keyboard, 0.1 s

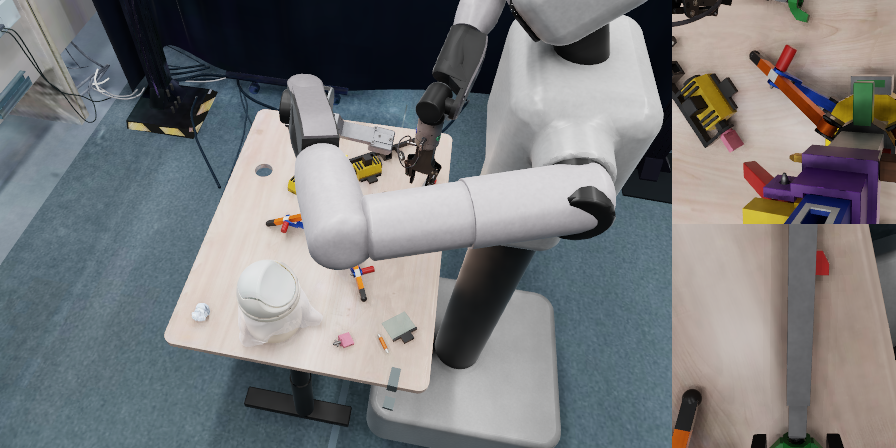R 216 1027 902, -1 100 -2, 87 0 -49, 33. L -30 848 810, 5 92 40, -19 40 -90, 22. Camera 1121, 0 80 60, 100 0 0

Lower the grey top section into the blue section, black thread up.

R> a1 f11 j1
